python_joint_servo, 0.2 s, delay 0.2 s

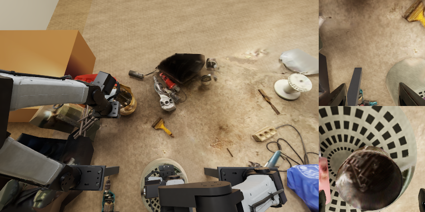R joints 96 140 45 12 0 2, -32 -20 287, -1 12 -99, 100 7 -1, 97. L joints -18 106 44 -27 -1 -18, 255 225 434, 3 0 -100, 0 -100 0, 55. Camera 55 -1 1045, 37 2 -93, 1 -100 -1
right.servo_j([1.680, 2.444, 0.792, 0.205, 0.001, 0.038])
right.gripper.move(0.097)
left.servo_j([-0.322, 1.846, 0.773, -0.472, -0.012, -0.321])
left.gripper.move(0.055)

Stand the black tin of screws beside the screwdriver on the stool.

right.servo_j([1.399, 2.067, 0.615, -0.042, -0.007, -0.073])
right.gripper.move(0.098)
